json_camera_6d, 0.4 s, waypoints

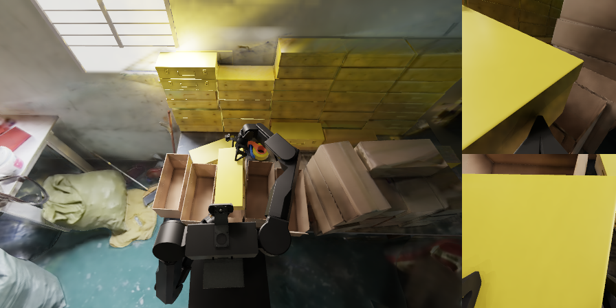R 24 -1 1216, -43 74 52, -15 -62 77, 100. L -3 295 1090, 79 -51 34, 60 54 -59, 0. Camera 1335, -2 -54 -84
{"right": {"position": [0.024, -0.001, 1.216], "rotation": [-0.891, -0.247, -0.382, -0.155, -0.625, 0.765], "gripper": 0.100}, "left": {"position": [-0.003, 0.295, 1.090], "rotation": [-0.117, -0.676, -0.727, 0.600, 0.535, -0.594], "gripper": 0.000}}

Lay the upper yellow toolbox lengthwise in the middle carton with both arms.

{"right": {"position": [0.017, 0.030, 1.226], "rotation": [-0.885, -0.205, -0.418, -0.225, -0.599, 0.769], "gripper": 0.099}, "left": {"position": [-0.016, 0.285, 1.097], "rotation": [-0.075, -0.674, -0.734, 0.653, 0.524, -0.547], "gripper": 0.000}}
